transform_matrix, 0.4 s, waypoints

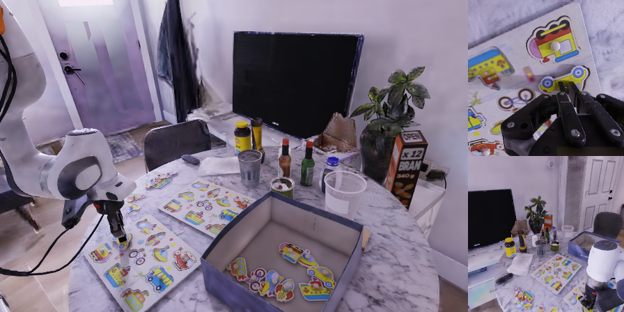R 356 237 27, 0 -1 -100, 44 90 -1, 12. Camera 147 -421 599, 66 58 -48, 64 -77 -6
matrix: -0.900 0.436 0.000 0.356 0.436 0.900 -0.006 0.237 -0.002 -0.006 -1.000 0.027; gripper: 0.012

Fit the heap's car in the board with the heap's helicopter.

matrix: -0.904 0.427 0.000 0.362 0.427 0.904 0.006 0.240 0.003 0.005 -1.000 0.019; gripper: 0.000
